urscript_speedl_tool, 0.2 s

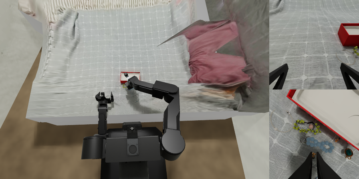R -23 1163 511, -13 98 16, 83 1 56, 8. L -239 1160 442, -2 34 94, 100 0 2, 99. Camera 1235, 1 93 38, 100 -1 0

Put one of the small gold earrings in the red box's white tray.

speedl(in_tool([0.122, 0.080, -0.005, -0.03, 0.37, 0.01]), a=5) # right
rq_move(239) # right
speedl(in_tool([0.000, 0.000, 0.000, 0.00, 0.00, 0.00]), a=5) # left
rq_move(3) # left
